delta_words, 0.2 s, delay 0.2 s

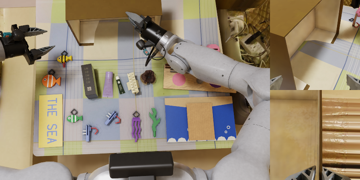R -24 878 467, -76 0 64, 0 -100 0, 3. L -295 865 364, 74 53 43, 50 0 -87, 60. Camera 1116, 0 98 22, 100 0 0

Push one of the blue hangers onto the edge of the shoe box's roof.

R left 1 tipaway 0 close 3 L right 11 down 22 near 36 ccw 6 close 31
